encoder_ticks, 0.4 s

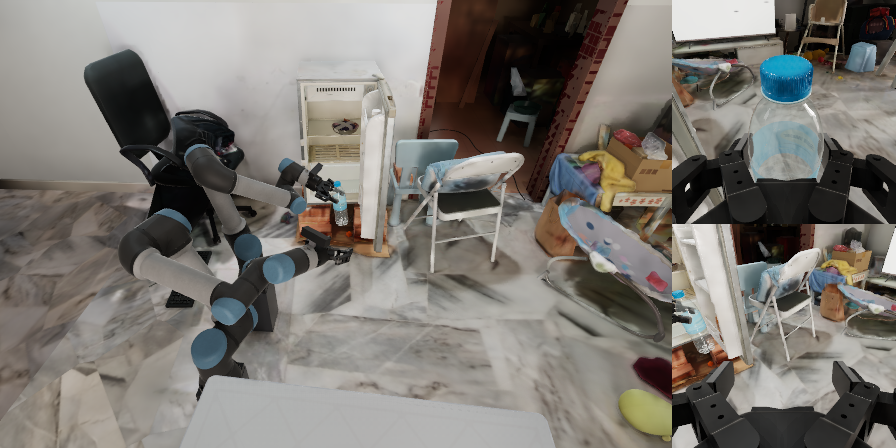R joints -201 -121 122 -123 -24 -55, 418 -28 804, 54 77 -35, 82 -57 -1, 85. L joints -145 -101 136 -182 -139 27, 386 452 667, 88 -31 -36, -34 -94 0, 57. Camera 468 -908 1589, -5 78 -62, 100 7 0
-242,667,3440,648,1775,1422,85,393,902,3593,-23,465,2351,57

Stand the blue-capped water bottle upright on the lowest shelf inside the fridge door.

-244,663,3435,657,1774,1415,85,618,1121,3487,-152,348,2362,17
